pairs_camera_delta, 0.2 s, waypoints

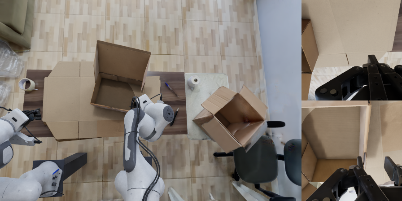R -119 62 986, -57 2 82, -22 96 -17, 40. L -593 54 872, 1 -29 96, -99 -11 -2, 0. Camera 1250, 10 -15 -98

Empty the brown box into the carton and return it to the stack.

R: position x=-1 y=-1 z=+1 rotation rx=+0.0 ry=+0.0 rz=-0.3 grip=-1
